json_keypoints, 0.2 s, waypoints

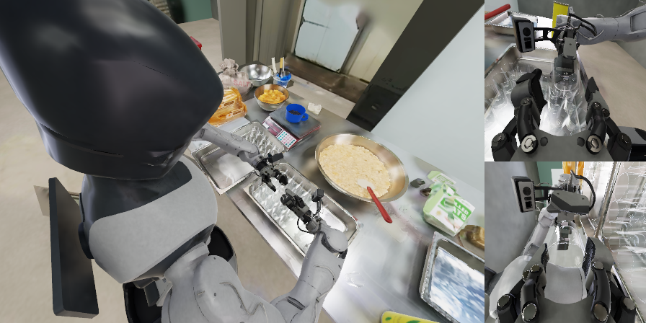R 420 -123 177, 1 100 2, 0 2 -100, 52. L 423 -84 180, -1 -100 0, -98 1 19, 61. Camera 81 -256 843, 34 48 -81, 81 -58 0
{"right": {"points": [419.4, -243.0, 174.7, 420.4, -123.7, 212.7, 420.3, -122.4, 140.9]}, "left": {"points": [424.3, 36.2, 179.7, 383.1, -83.3, 187.6, 462.7, -84.2, 172.1]}}

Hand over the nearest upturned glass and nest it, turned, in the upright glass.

{"right": {"points": [419.3, -284.0, 180.2, 422.5, -162.7, 203.2, 421.8, -165.8, 144.4]}, "left": {"points": [418.4, 71.7, 184.1, 376.5, -48.0, 182.3, 457.2, -47.7, 166.3]}}
